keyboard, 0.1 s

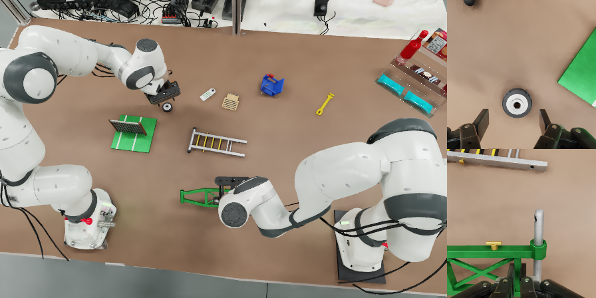R 34 1097 256, 1 94 34, 100 0 -2, 9. L -252 1101 700, 0 100 -1, -90 0 -44, 67. Camera 1162, 1 92 39, 100 -1 0

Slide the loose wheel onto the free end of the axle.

R> a1 r1 s4 i3 x8 L> x1
